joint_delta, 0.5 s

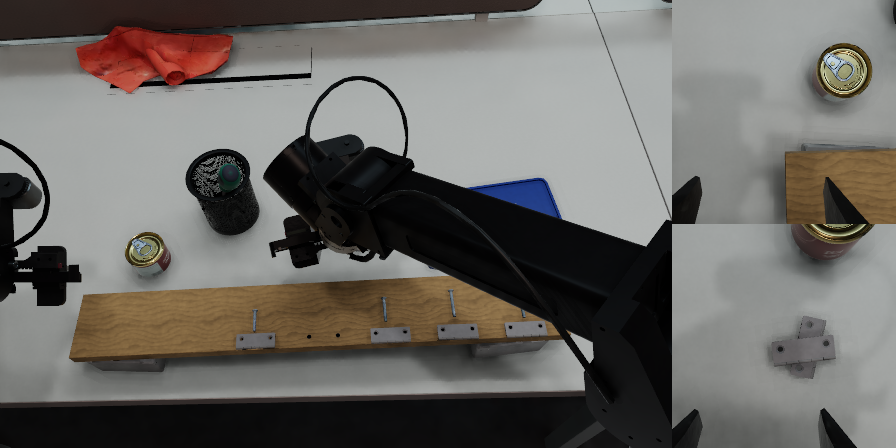R joints 47 121 100 -46 16 30, 361 35 73, 42 10 -90, 26 -97 2, 57. L joints 22 62 52 -48 11 18, 274 375 141, 50 1 -86, 0 -100 -1, 57. Camera -3 -10 691, 53 7 -85, 3 -100 -7

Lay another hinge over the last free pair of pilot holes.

R455508480543458424501 L500500500500500500501
